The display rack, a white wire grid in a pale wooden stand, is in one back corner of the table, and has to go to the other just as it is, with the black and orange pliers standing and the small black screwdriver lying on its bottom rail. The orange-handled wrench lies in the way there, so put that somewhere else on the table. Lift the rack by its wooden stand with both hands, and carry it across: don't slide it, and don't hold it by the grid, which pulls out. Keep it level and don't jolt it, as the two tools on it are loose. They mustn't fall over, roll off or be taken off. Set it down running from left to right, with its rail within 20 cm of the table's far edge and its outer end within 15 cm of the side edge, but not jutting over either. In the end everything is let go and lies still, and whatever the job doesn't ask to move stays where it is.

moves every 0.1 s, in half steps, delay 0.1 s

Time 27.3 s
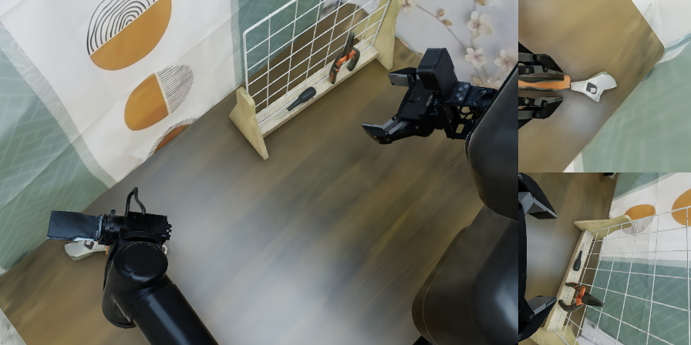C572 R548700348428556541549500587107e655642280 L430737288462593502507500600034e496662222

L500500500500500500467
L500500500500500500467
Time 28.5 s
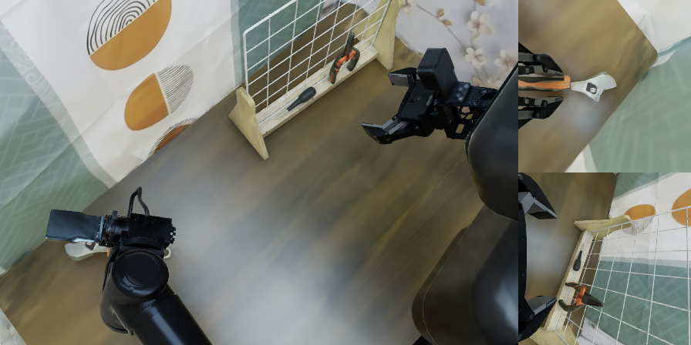C572 R548700348428556541549500587107e655642280 L435728286463593504511500599034e499663216

L552496455500514500490
L554498456500514500490
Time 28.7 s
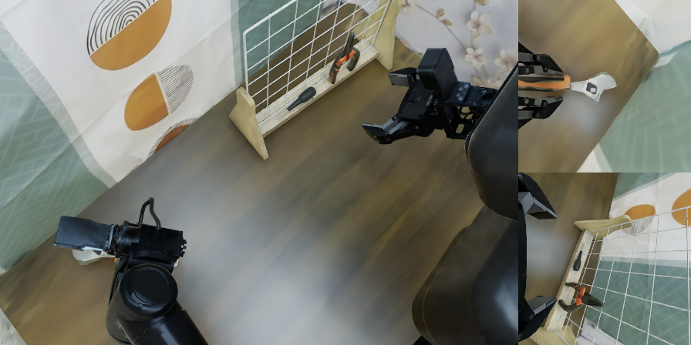C572 R548700348428556541549500587107e655642280 L440727282463593506516500599034e501663210

L554500455500516500490
L554500456500516500490
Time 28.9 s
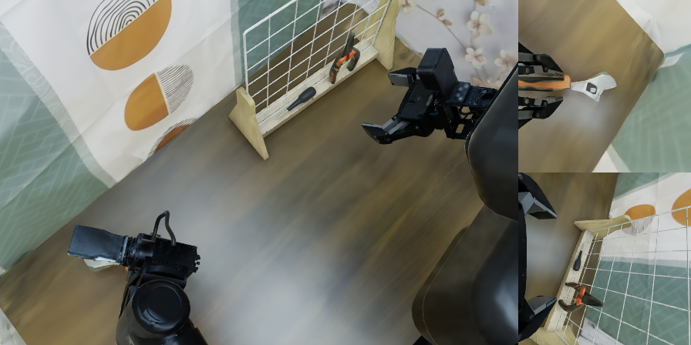C572 R548700348428556541549500587107e655642280 L445726278463593508522500598034e504664203

L552500455498514501490
L554500456500514500490
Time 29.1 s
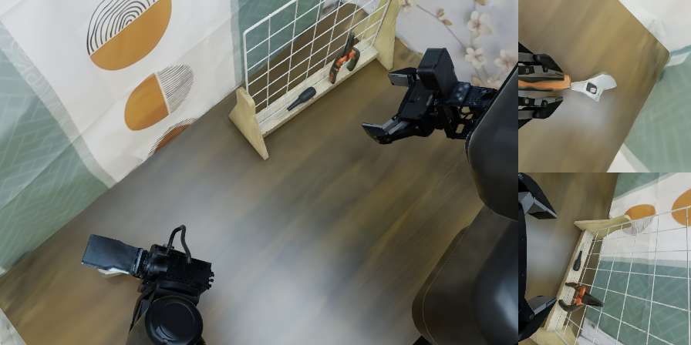C572 R548700348428556541549500587107e655642280 L451727273464593510527500596034e507663197

L554498456500516500490
L554498455500516500490
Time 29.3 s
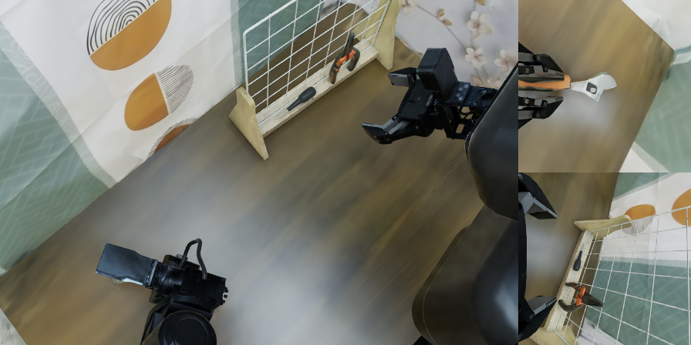C572 R548700348428556541549500587107e655642280 L456727269465593512532500595034e509662191

L552498455500514500490
L554500455498514501490
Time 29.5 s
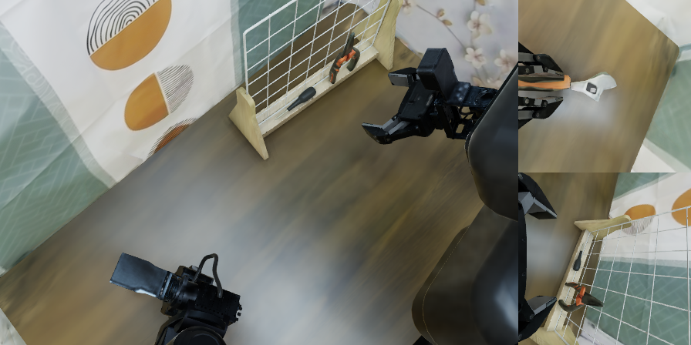C572 R548700348428556541549500587107e655642280 L462726265466593515537499593034e512660185

L554500455498516501490
L554500456500516500490
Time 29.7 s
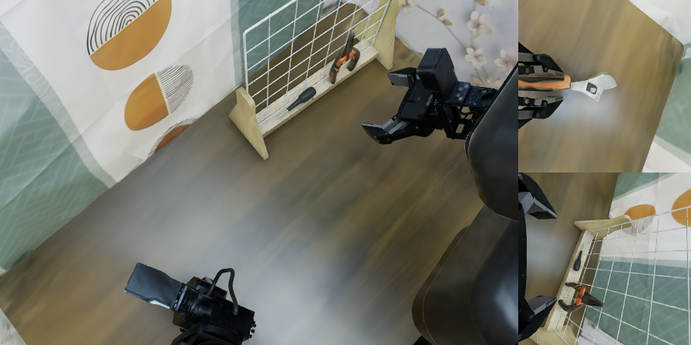C572 R548700348428556541549500587107e655642280 L467727261466593516542500591034e514657179

L552500455501514502490
L552500457498514501490
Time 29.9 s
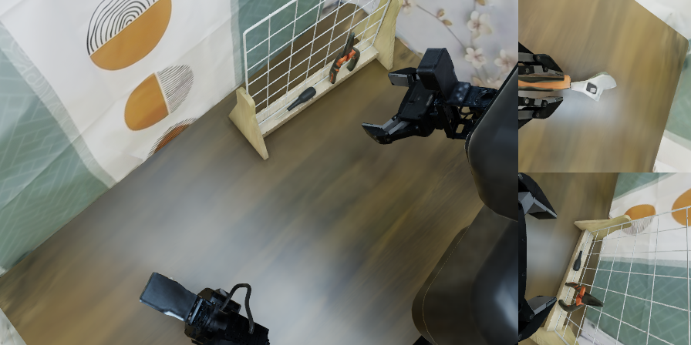C572 R548700348428556541549500587107e655642280 L473727257467593518547499588034e516654174

L532500471498508501490
L522512479500506500490
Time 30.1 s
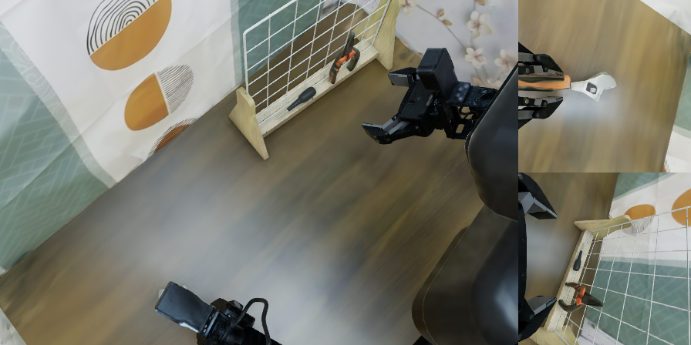C572 R548700348428556541549500587107e655642280 L478727253468593519551500586034e518651169

L519520482501506502490
L524524478498508501490
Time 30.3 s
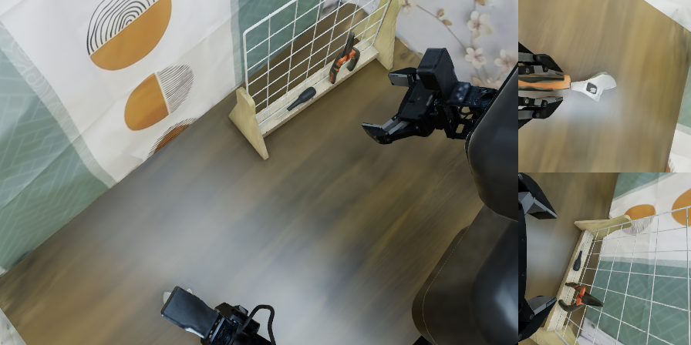C572 R548700348428556541549500587107e655642280 L479728252468593520553500585034e518649167

L519514487
L506516493
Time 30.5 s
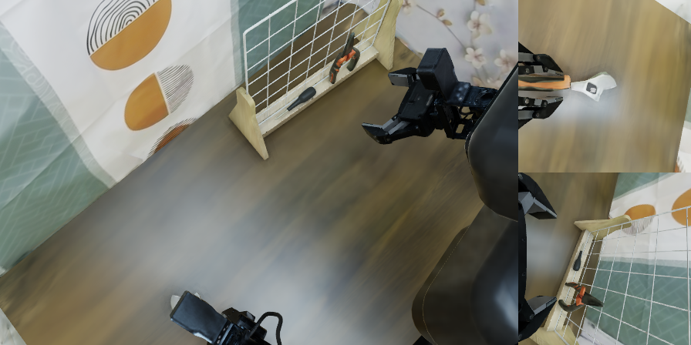C572 R548700348428556541549500587107e655642280 L482730250469593521555500583034e519648166

L499518498
L499518498
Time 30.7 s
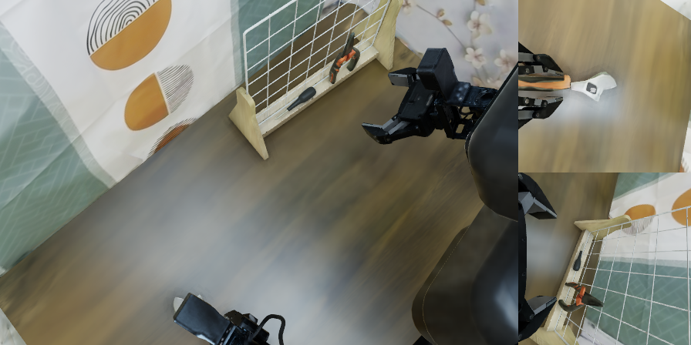C572 R548700348428556541549500587107e655642280 L483732249469593520556500583034e520648166

L498512501
L497510503
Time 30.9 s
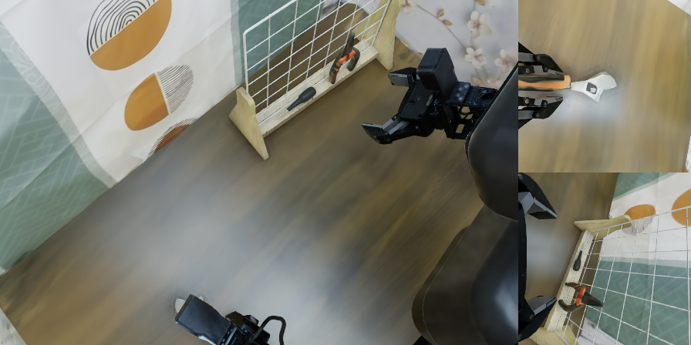C572 R548700348428556541549500587107e655642280 L483734249469593520556501583034e520648166

L497510503
L496510501
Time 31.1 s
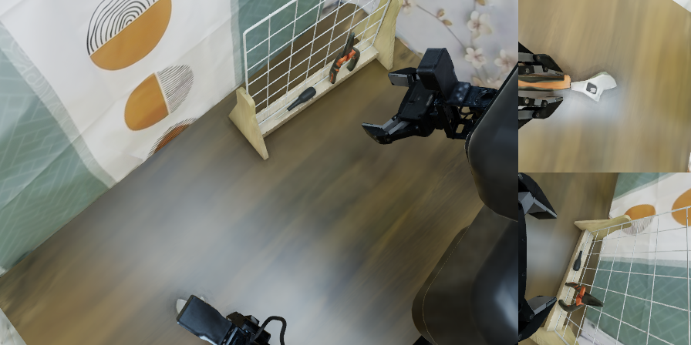C572 R548700348428556541549500587107e655642280 L483735249469593520556501583034e520649166

L496510501
L497506503
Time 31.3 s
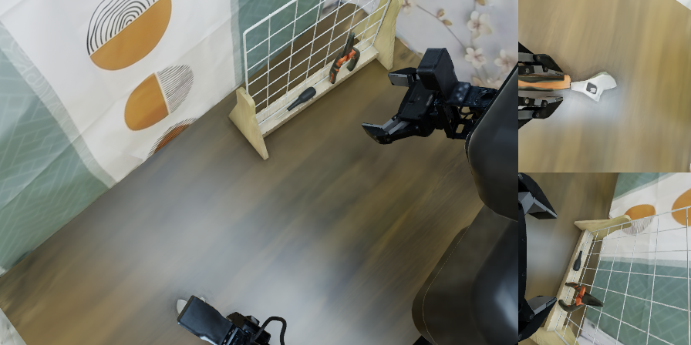C572 R548700348428556541549500587107e655642280 L483736248469593520556501583034e520649166

L495502504503502501526
L496500501502502499526
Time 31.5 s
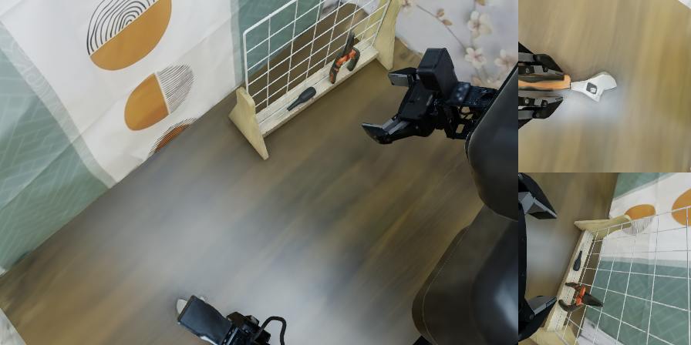C572 R548700348428556541549500587107e655642280 L483737249469593521556500583035e520649167

L497502499500500500523e508504504
L497502499498500501507e510506505
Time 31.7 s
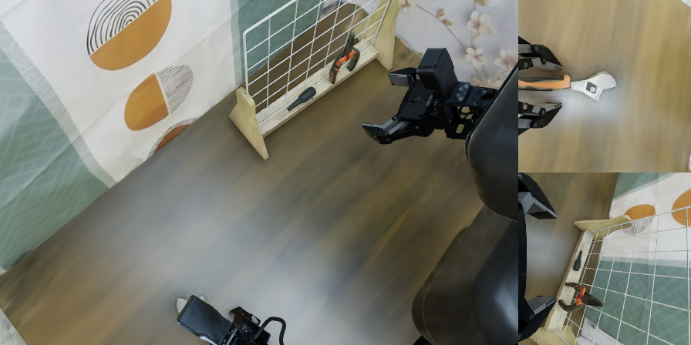C572 R548700348428556541549500587107e655642280 L483737249469593522556499583055e520649167

hold
L497500497
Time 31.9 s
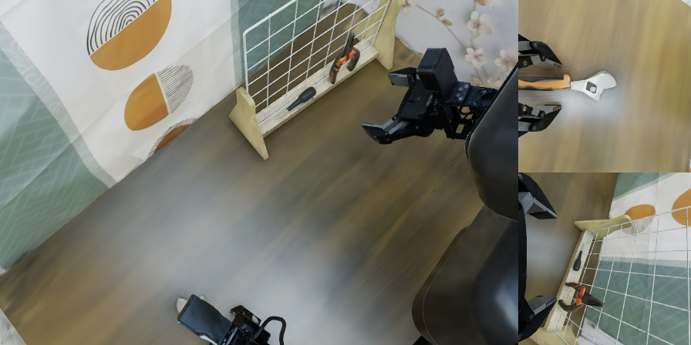C572 R548700348428556541549500587107e655642280 L483737249469593521556500583058e521649167

hold
hold
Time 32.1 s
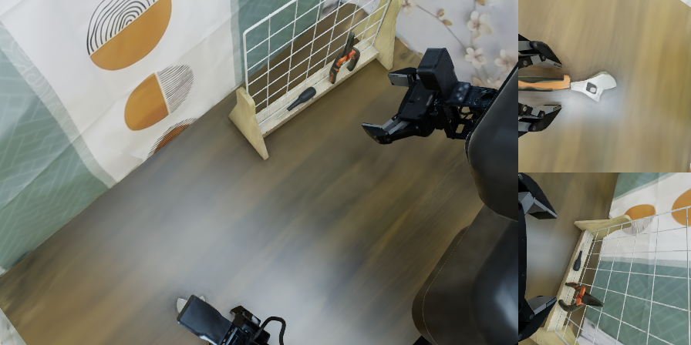C572 R548700348428556541549500587107e655642280 L483737249469593521556500583059e521649167

hold
hold
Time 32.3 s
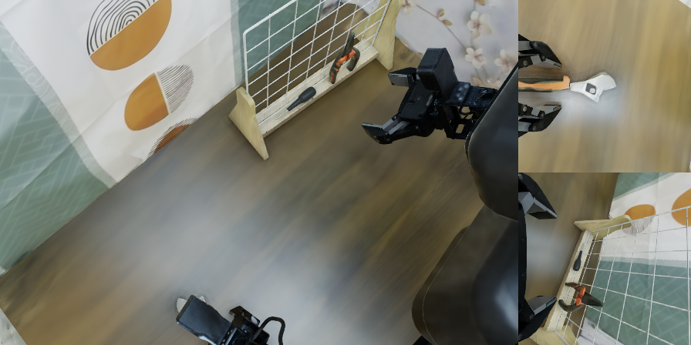C572 R548700348428556541549500587107e655642280 L483737249469593521556500583059e521649167

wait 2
R501500504 L500482500
R505502509499502498500 L500464500
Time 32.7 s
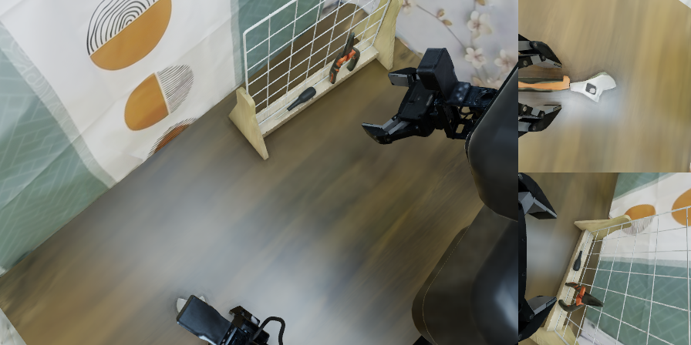C572 R548700348428556541549500587107e655642280 L483736249469593521556500583059e521649167

R511504517499506498494e516498532 L500446506
R512502526497508499494e520498544 L502436512501500502500
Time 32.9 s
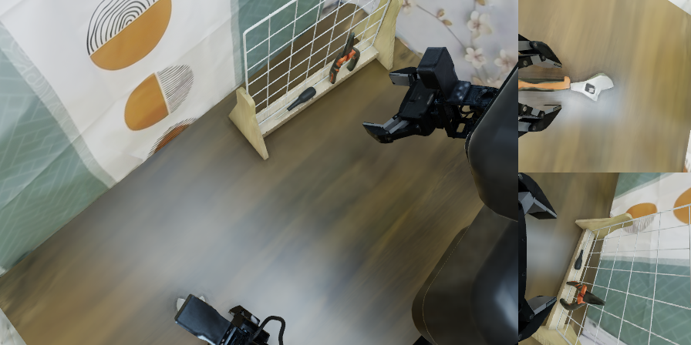C572 R549700349429557542550500586106e655642282 L483732249469593521556500583059e521648166

R516506530499504496491 L505442530504504505500
R516506532499506496494 L510452545506506504500
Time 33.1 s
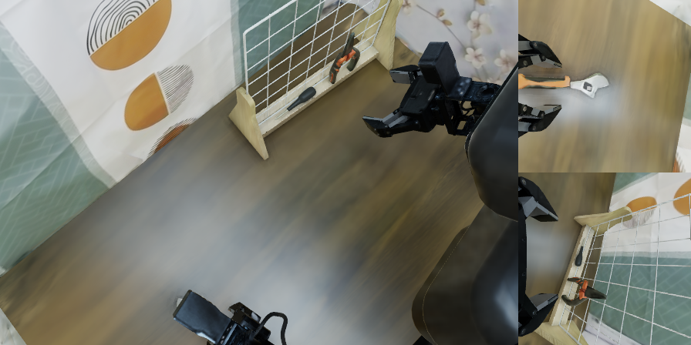C572 R550700352430558543553501585101e657641285 L483726251468592521556501583059e521648166

R516506532499508496493 L514466561508506504500
R516506532499508498495e512500532 L514476572508508505500
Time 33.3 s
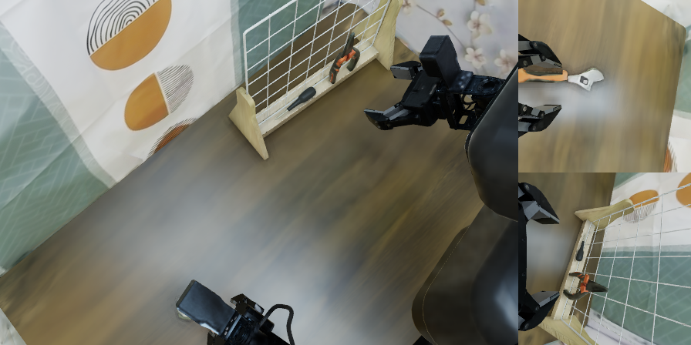C572 R552701355432559544554500584097e657642287 L484722255467592523558500582059e520649167

R516506532499510498492e515496539 L516484573507508508500
R518508532499506496494 L516486573507508508500
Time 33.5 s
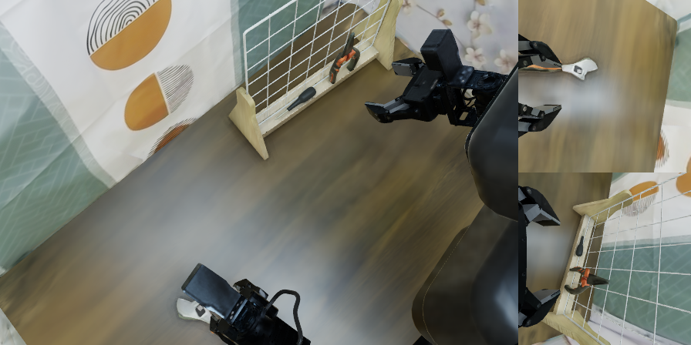C572 R554702358434559546558501582093e657642289 L485720262466590526560500580059e520652171

R516506530499506496492 L519486574508508505500
R517506534499508496495 L516488573508508505500
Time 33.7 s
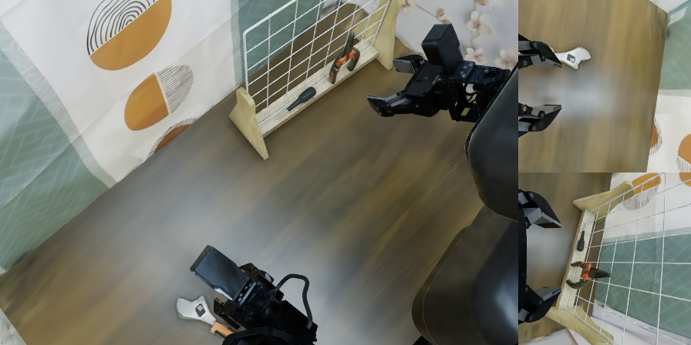C572 R555703361436561547559501581088e658642291 L487719269464589529562499579059e521656175

R517504534499510496493e502504523 L516488571507508506496e509532552
R517504534499510496495e505502526 L516488571507508506500e509532554
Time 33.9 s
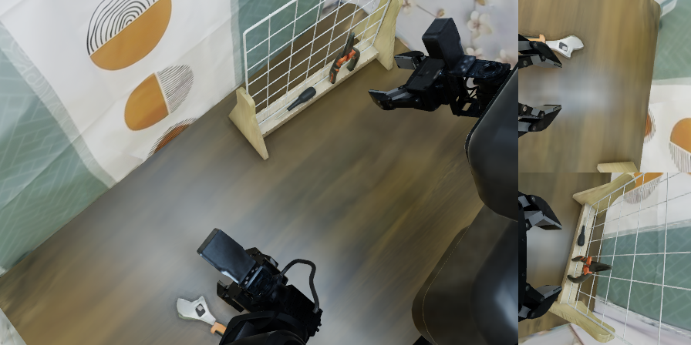C572 R557703364438562548562501579084e658643292 L488718275463587532564499577058e521659179

R516506532499506496492 L516486573507506506500
R516506532499508496494 L516488571507508506500
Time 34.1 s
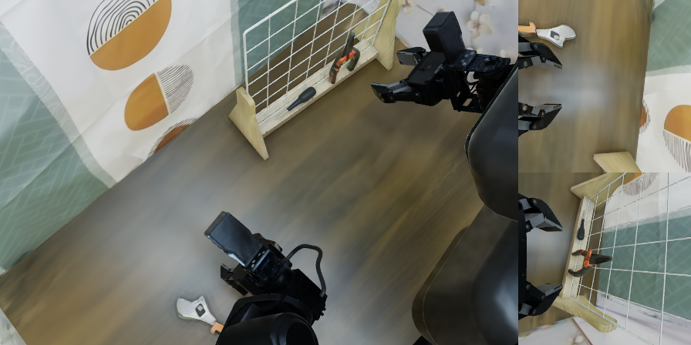C572 R559704367440563549564501577080e658643294 L490717282462586535566499575056e522662184

R516506532499508496492 L516488573508508505500
R516504532497508499495e500504517 L516488573508508505500
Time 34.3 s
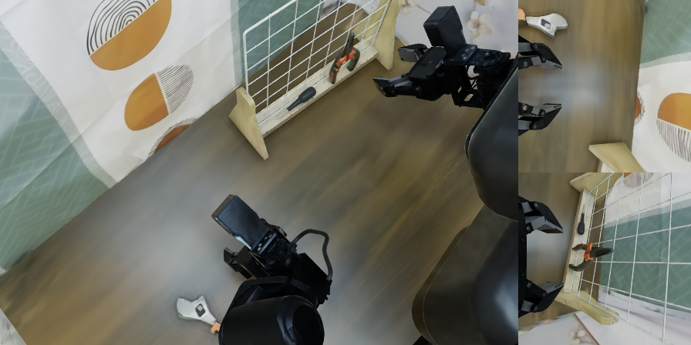C572 R560705370442564550566501575076e658644295 L491716289460584537568499574056e522664189

R519504534497510499493e501502519 L518486572506508504500
R520506535499508496495 L518486572507508506500
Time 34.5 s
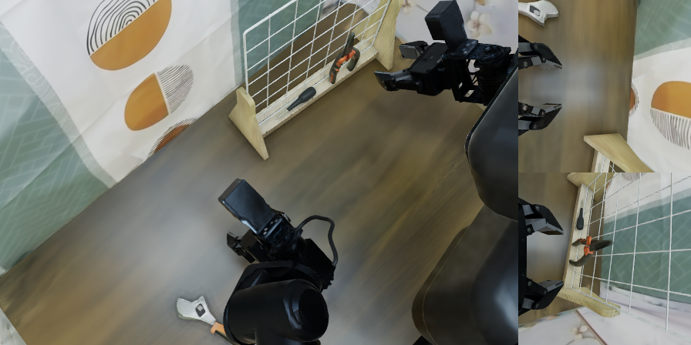C572 R562705372444565551569502573072e657644297 L493715296460582540570499572056e522666194

R516506532499508496492 L514486572507508506495
R515504535499508496494 L518488572507508506495
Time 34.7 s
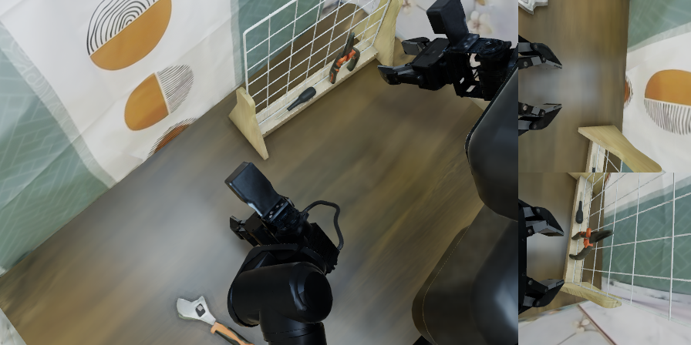C572 R564706375446567552571501571068e657645298 L494714303459581543571499570055e521667199

R514504533499508498492 L516486571507508506500
R517504534499510498495 L520488571508508505500
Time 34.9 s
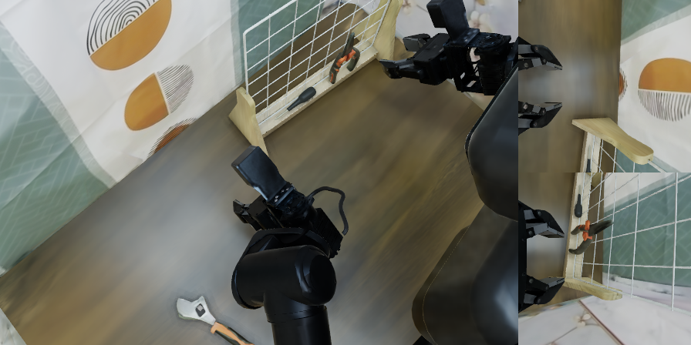C572 R566706378449567553572501569063e656646299 L496713310458579545573499568052e521668205

R518506532499510496492e498504518 L516488571508508505500
R516504532499508496494e498504522 L518488570507508506500e476500550
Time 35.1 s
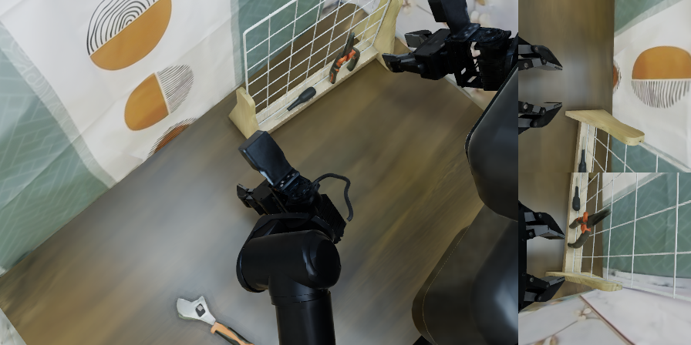C572 R567707381451568554575501566059e656647300 L497712316458577548575499566051e520669209

R510502522 L510490543504506505500e471498530
R510502520500504500495 L508492538503506503500
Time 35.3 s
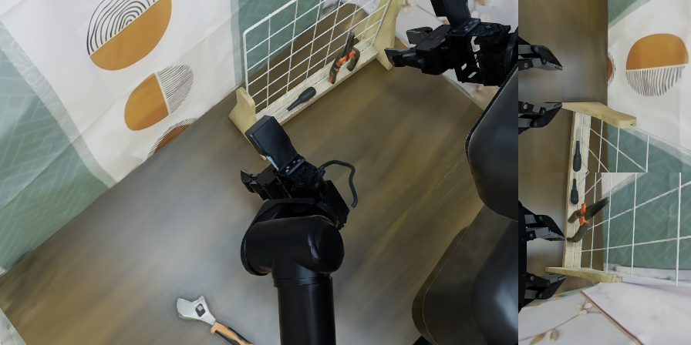C572 R569708384453569555576500565055e655647302 L499711323458575551576499565051e519669214

R509504518497506499500 L508494538503504503500
R510502520499506498500 L510490543504504505500
